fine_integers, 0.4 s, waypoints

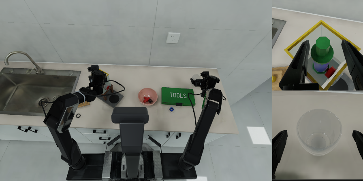R 567 -513 84, 89 4 -46, 4 -100 0, 94. L 467 221 266, 89 19 -41, 20 -98 0, 49. Camera -95 -14 981, 52 -1 -85, 0 -100 1
56748,-51341,8371,-26659,-490,-16154,9398,46660,22116,26599,-25321,-2597,-16387,4900

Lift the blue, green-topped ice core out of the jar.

58614,-50958,5807,-26695,-518,-16125,9304,47507,22358,26555,-25277,-2716,-16283,0
